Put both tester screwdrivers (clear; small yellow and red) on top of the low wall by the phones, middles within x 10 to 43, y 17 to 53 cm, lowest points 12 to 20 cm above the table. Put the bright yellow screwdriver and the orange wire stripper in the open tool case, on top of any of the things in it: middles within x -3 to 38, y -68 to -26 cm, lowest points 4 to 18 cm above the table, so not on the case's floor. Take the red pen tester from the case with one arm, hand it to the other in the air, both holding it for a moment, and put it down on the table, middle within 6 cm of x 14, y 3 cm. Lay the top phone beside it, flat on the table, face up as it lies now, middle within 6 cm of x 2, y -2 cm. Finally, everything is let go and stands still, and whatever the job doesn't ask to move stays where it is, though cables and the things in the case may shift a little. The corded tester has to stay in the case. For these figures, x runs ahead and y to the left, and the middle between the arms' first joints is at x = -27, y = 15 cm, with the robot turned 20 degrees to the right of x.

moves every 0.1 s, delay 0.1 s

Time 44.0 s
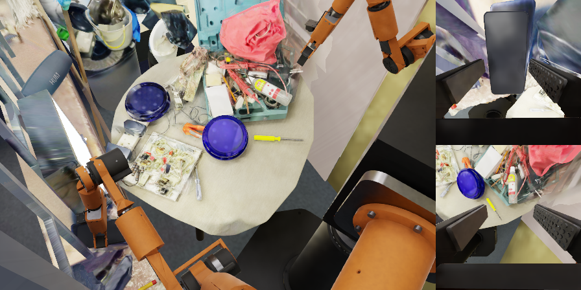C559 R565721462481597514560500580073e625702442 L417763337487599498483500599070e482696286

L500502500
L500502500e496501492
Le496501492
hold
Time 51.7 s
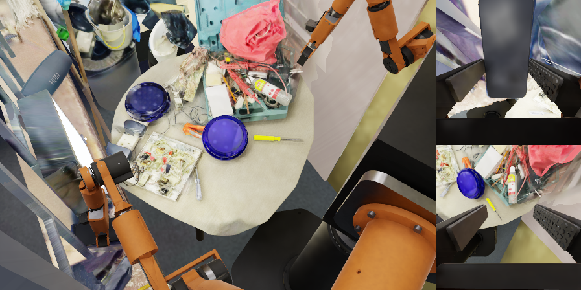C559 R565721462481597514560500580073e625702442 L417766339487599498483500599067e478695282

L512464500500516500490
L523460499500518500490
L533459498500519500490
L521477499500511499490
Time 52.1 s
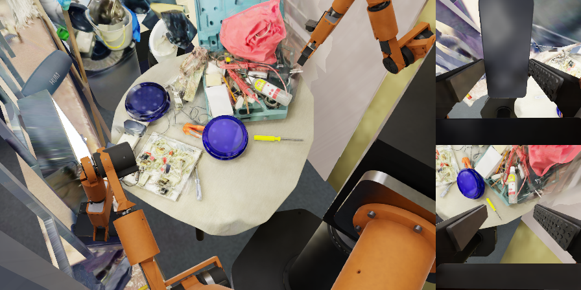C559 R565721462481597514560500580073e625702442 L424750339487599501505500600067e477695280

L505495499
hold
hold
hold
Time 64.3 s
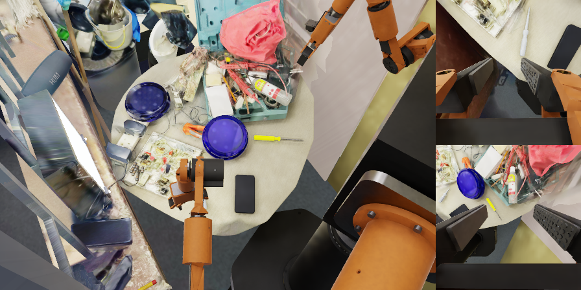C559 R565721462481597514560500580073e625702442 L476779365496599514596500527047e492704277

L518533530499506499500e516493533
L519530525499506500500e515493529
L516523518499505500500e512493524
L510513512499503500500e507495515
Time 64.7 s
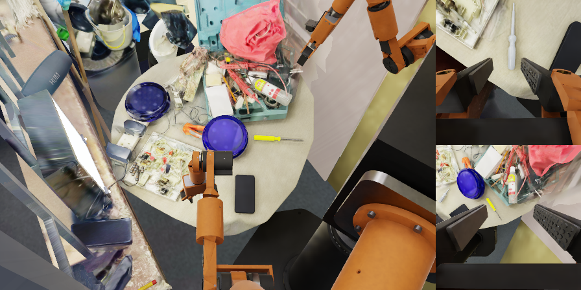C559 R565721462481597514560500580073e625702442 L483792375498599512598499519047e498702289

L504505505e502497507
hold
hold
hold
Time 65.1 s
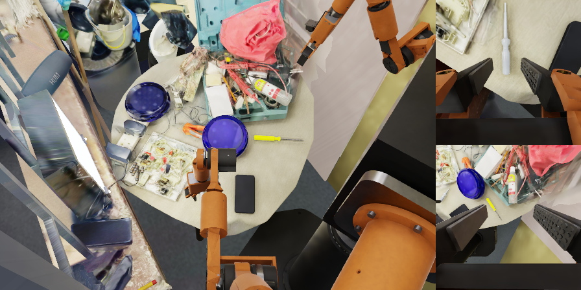C559 R565721462481597514560500580073e625702442 L485795378499599512598499518047e499701292

hold
L500503501
L499506501
L499506501
L499505501e490497500
L499506501e489497500
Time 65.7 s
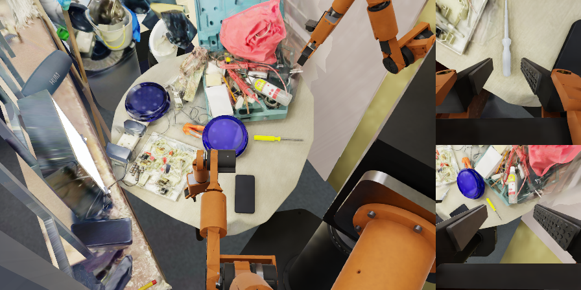C559 R565721462481597514560500580073e625702442 L485797378499599512598499517047e499700293

L500505501
L499504500
L500503500
L500504500
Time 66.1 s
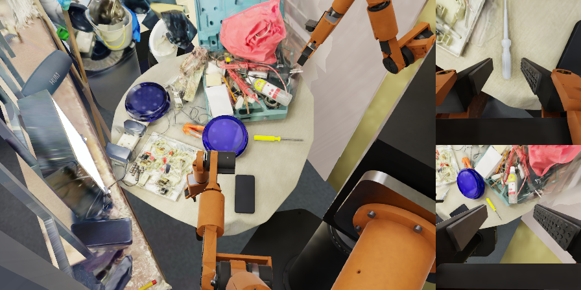C559 R565721462481597514560500580073e625702442 L484799379498599512599500517047e497699294

L500504501
L500504500500501499500
L500503500
hold
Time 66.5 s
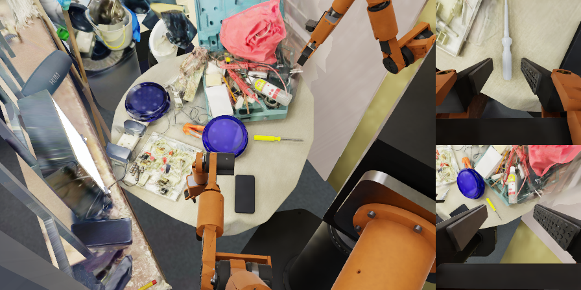C559 R565721462481597514560500580073e625702442 L484800378499599512599499516047e497699294

L500502500
L500502500
L500502501
L500502500
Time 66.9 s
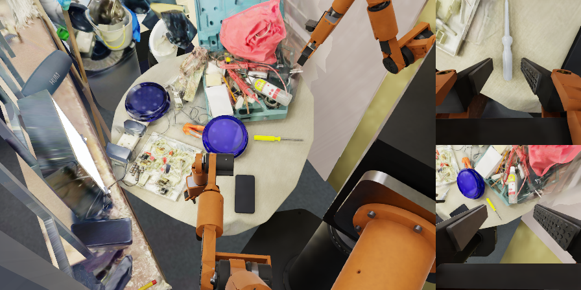C559 R565721462481597514560500580073e625702442 L484801378499599512599499517047e496699294

L500502500
L500502500
L500503500
L500503500
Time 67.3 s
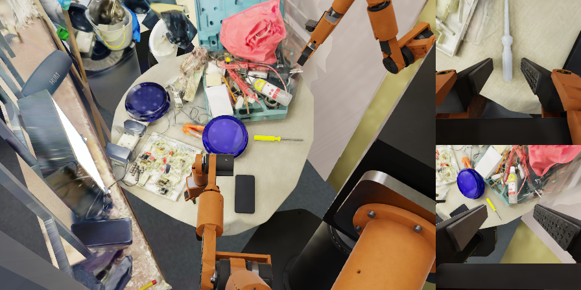C559 R565721462481597514560500580073e625702442 L484802378499599512599499517047e497699295

hold
L500501500
L500502500
L500502500
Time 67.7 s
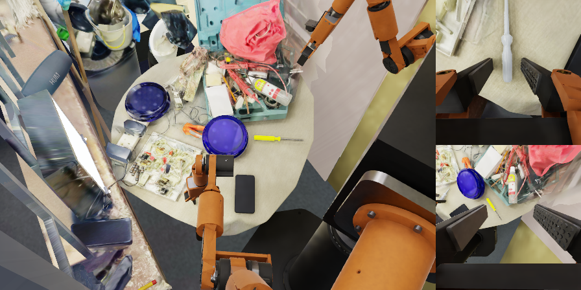C559 R565721462481597514560500580073e625702442 L484803378499599512599499517047e497699295

hold
L500500500500500501495
L500500500500500500495
L500501500500500500495e495499499
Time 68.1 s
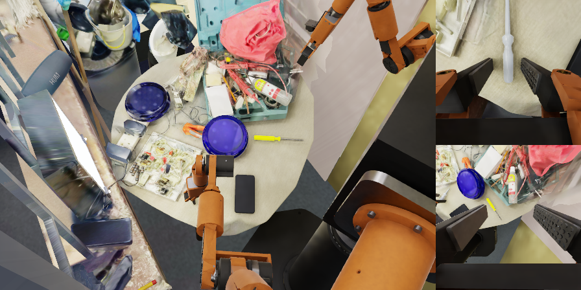C559 R565721462481597514560500580073e625702442 L484804378499599512599500516046e497699295

L500500500500500500491
L499500500500500500491
L499500500500500500491
L500500500500500500491
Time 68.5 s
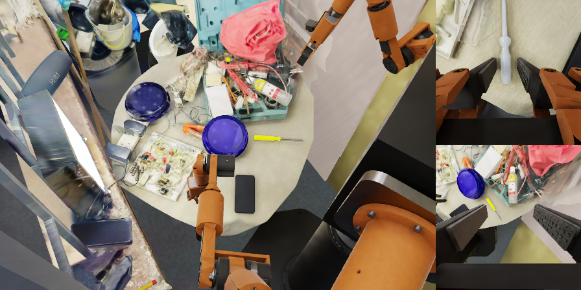C559 R565721462481597514560500580073e625702442 L485803379499599512599499516034e496698295

L500500500500500500491
L500500500500500500491
L500500500500500500491
L500500500500500500491
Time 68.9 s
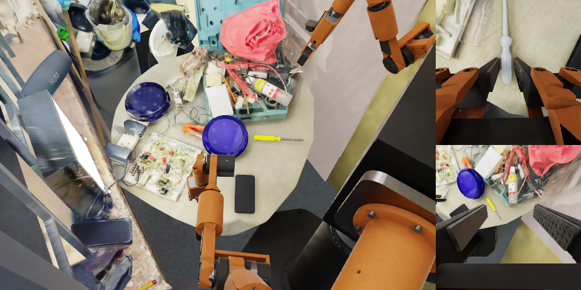C559 R565721462481597514560500580073e625702442 L484803379499599512599499516023e496698295

L500500500500500500491
L500500500500500500492
L500500500500500500495
L500500500500500500495
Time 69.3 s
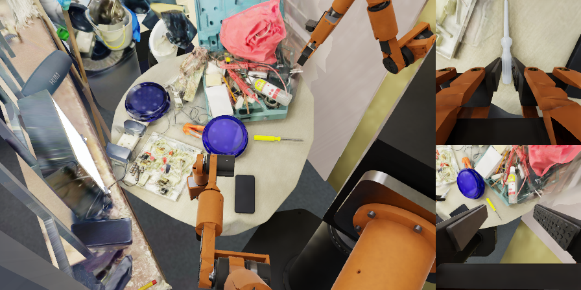C559 R565721462481597514560500580073e625702442 L484803379499599512599499516016e496698295

L500500500500500500505
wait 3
L500491500
L499483500
L495473492500492500500
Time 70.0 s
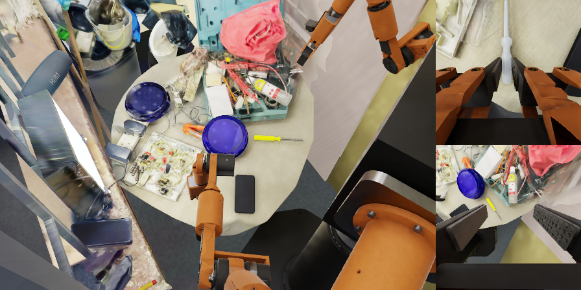C559 R565721462481597514560500580073e625702442 L484801379499599512599499516016e495699294

L491467484500484500500
L484468471500490500500
L479471462
L477470460
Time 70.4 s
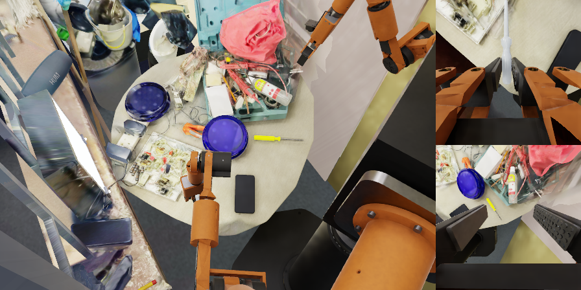C559 R565721462481597514560500580073e625702442 L479787371497599512595499530016e492702284

L476471458
L476471458
L476471458
L476470458
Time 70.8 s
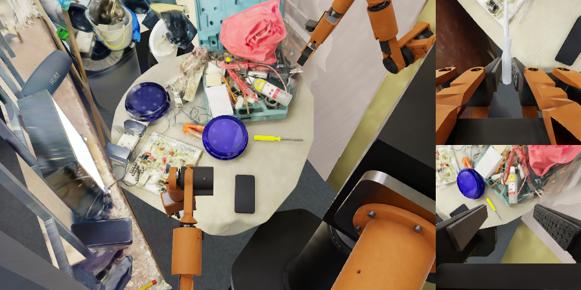C559 R565721462481597514560500580073e625702442 L469774353497599512595499530016e485704268

L475472458
L486483476
L496496493
hold
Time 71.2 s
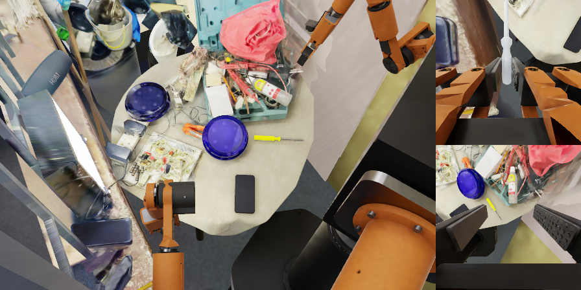C559 R565721462481597514560500580073e625702442 L460765340497599512595500530016e479702257

hold
hold
L491501485e500500487
L471500450e499499459
L456496424e498496440
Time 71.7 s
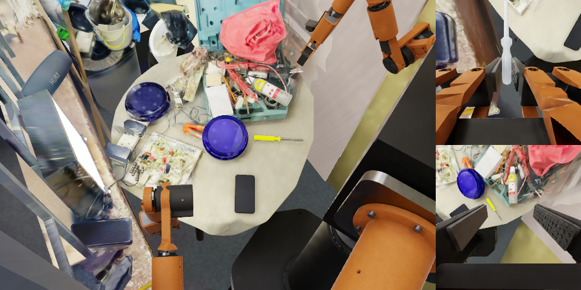C559 R565721462481597514560500580073e625702442 L458765335498599513596499529016e479702253

L466495438e499494453
L485497471e500497479
L497500494
hold
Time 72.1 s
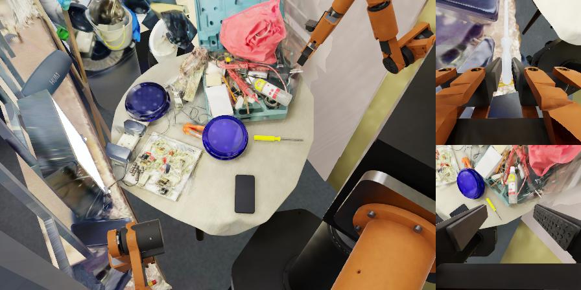C559 R565721462481597514560500580073e625702442 L446764315497599511595500530016e478701237

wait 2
L501503500
L501507500499501500500
L500508500
L500508500
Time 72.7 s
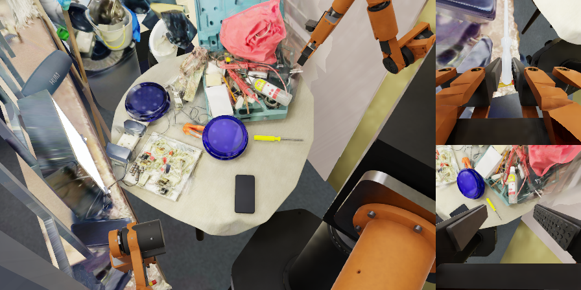C559 R565721462481597514560500580073e625702442 L446765315497599511596499529016e479701237

L500508500
L500509500
L500507500
L501504500
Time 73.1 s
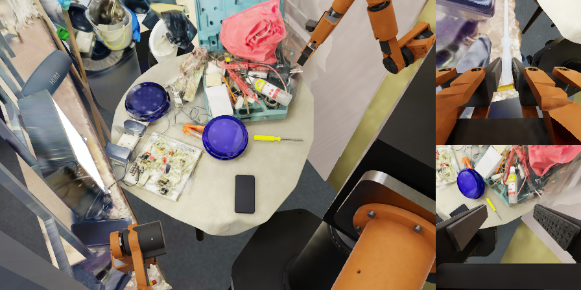C559 R565721462481597514560500580073e625702442 L446769315497599511596499529016e480702237

L500502500500500501514
L500501500500500501513
L500500500500500500510
hold
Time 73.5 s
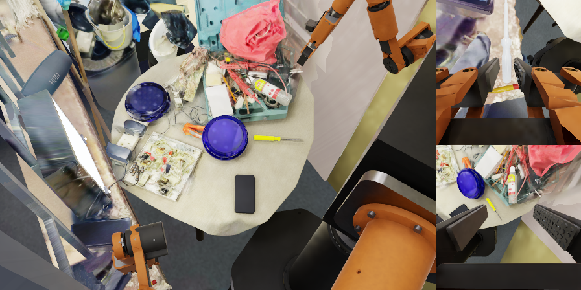C559 R565721462481597514560500580073e625702442 L446770315496599511596500529026e480702237

hold
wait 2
L500489500
L500478500
L504469508507499495522
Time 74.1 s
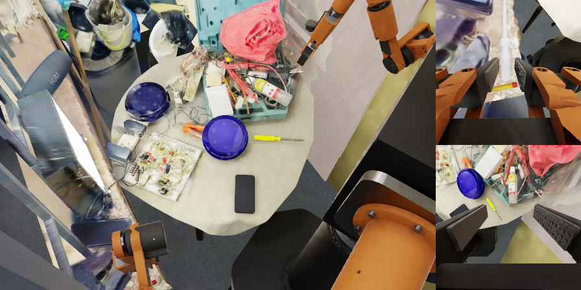C559 R565721462481597514560500580073e625702442 L447767315497599511596500529027e480702237

L509465516513498490522
L505480510508498493516
L501495502
hold
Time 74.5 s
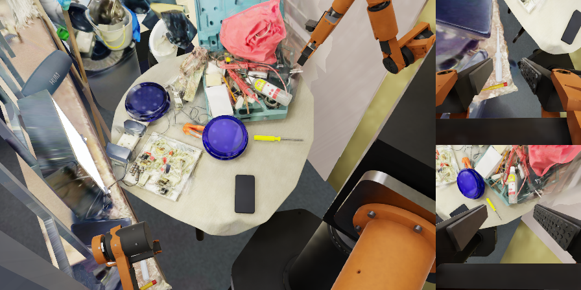C559 R565721462481597514560500580073e625702442 L449756320505597523594488530047e478700236

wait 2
R497501500e498500500
R491504501499502500500e495500499
R483509503498504500500e491500498
R474514504498505500500e488501496
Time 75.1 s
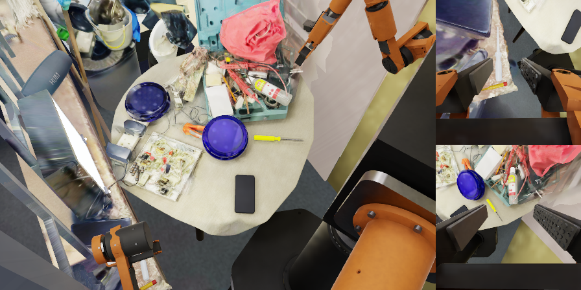C559 R562722463481597513561501579073e624702442 L449756320505597523594488530047e478700236

R468520505498506500500e484501495
R463525506498506499500e481500494
R459530506498507498500e478499493
R457535506500508498500e476499493
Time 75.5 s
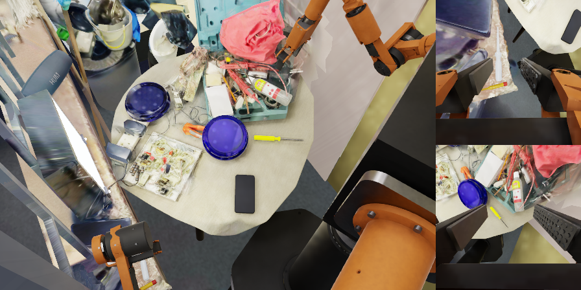C559 R548732465484598512569503573073e617702440 L449756320505597523594488530047e478700236

R458539506502508497500e476498492
R459542507504507496500e473497491
R462545508506506495500e472496491
R465544509508505495500e472494491
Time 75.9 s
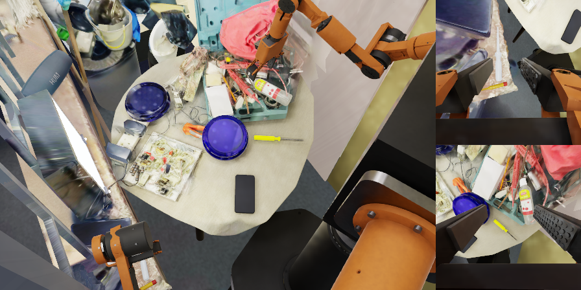C559 R531749469490598518577496564073e606701436 L449756320505597523594488530047e478700236

R467543510510504495500e471493490
R472539512512502495500e473493490
R475536515514501496500e473492490
R480532518514500496500e476492490
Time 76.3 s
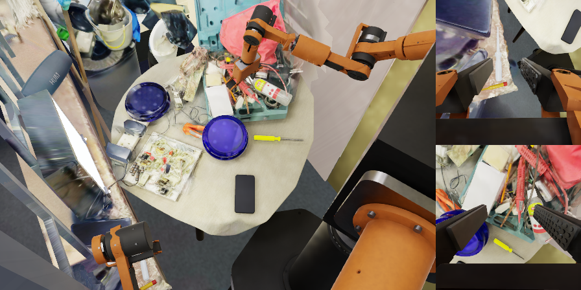C559 R518768474499594534580480557073e594698432 L449756320505597523594488530047e478700236

R482525519514498496500e476491491
R484518520514497497500e479491492
R485513521514496498500e482492492
R488509520512495499500e485493492
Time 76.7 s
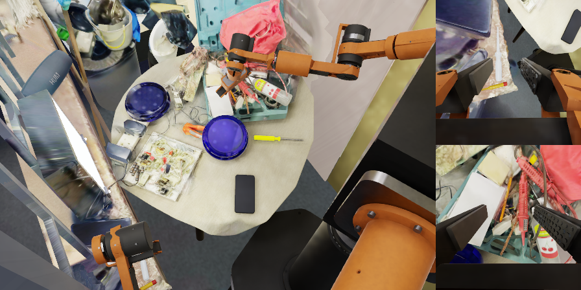C559 R511778483503585553577464553073e585694429 L449756320505597523594488530047e478700236

R490506517510495499500e487494493
R493503514508497499500e488493495
R494501511506498499500e490494496
R496500507504498499500e494496498
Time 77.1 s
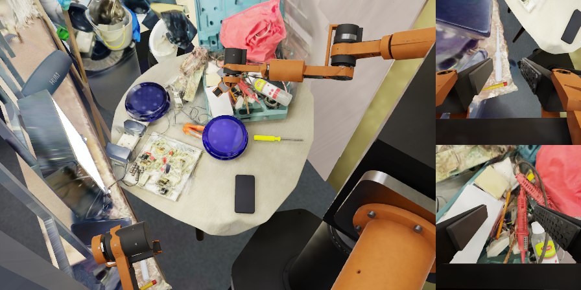C559 R507781490501576564574456552073e580692426 L449756320505597523594488530047e478700236

R498500502e498499499
hold
hold
hold
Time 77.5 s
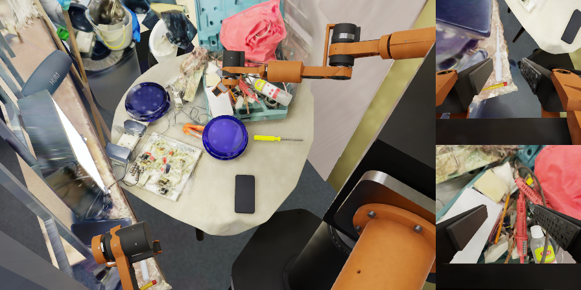C559 R507781491500575566572454552073e578691426 L449756320505597523594488530047e478700236

hold
R503500504500501500468
R505500507500501500468
R506501508500500500476
R508501510500500500495
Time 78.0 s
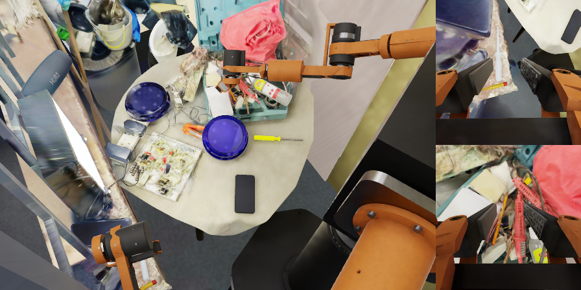C559 R508781493501574567573454551041e579691427 L449756320505597523594488530047e478700236

R508502509500500500505
R507503509
R507504509
R506505508
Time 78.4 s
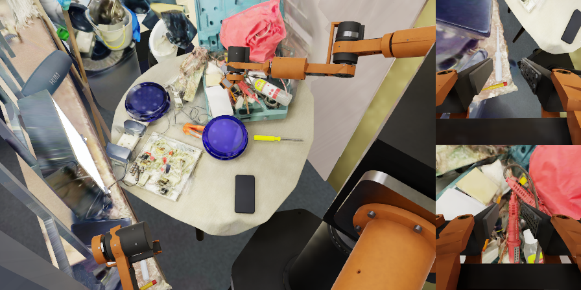C559 R511781497501574567573454551039e582693429 L449756320505597523594488530047e478700236

R505507507500501500500
R505508506
R504509505
R503509505
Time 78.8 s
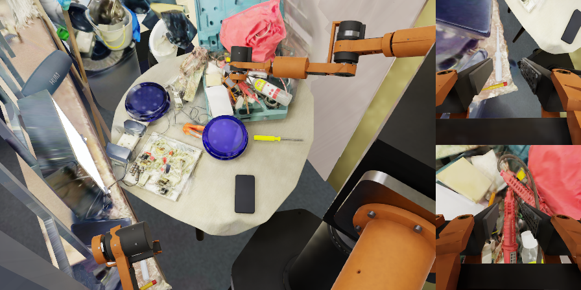C559 R513785500501574567573454550039e582693430 L449756320505597523594488530047e478700236

R502509505
R502510504
R502507503
R501503502
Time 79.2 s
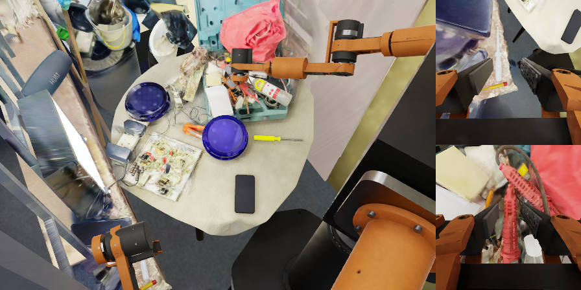C559 R514789502501574567573454550039e581692430 L449756320505597523594488530047e478700236

R500501501500500501471
R500501500500500501471
R500501499500500500479
R500500500500500500487
